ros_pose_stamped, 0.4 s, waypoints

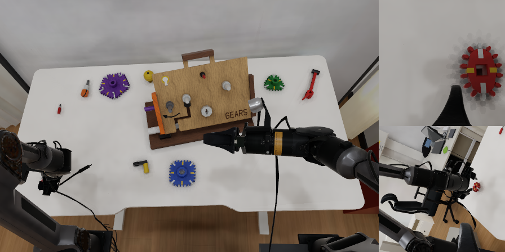R 234 -24 320, 13 97 -20, 39 -23 -89, 39. L 209 495 65, 4 57 -82, 100 -6 0, 63. Camera 14 -10 873, 41 6 -91, 2 -100 -6
right_pose: {position: {x: 0.2340, y: -0.0235, z: 0.3199}, orientation: {x: -0.765, y: -0.114, z: -0.177, w: 0.608}}
right_gripper: {position: 0.0394}
left_pose: {position: {x: 0.2092, y: 0.4954, z: 0.0647}, orientation: {x: -0.696, y: -0.653, z: -0.218, w: 0.205}}
left_gripper: {position: 0.0628}

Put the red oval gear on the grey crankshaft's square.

right_pose: {position: {x: 0.2339, y: -0.0235, z: 0.3198}, orientation: {x: -0.765, y: -0.113, z: -0.177, w: 0.608}}
right_gripper: {position: 0.0403}
left_pose: {position: {x: 0.2073, y: 0.5270, z: 0.0182}, orientation: {x: -0.689, y: -0.660, z: -0.217, w: 0.209}}
left_gripper: {position: 0.0636}
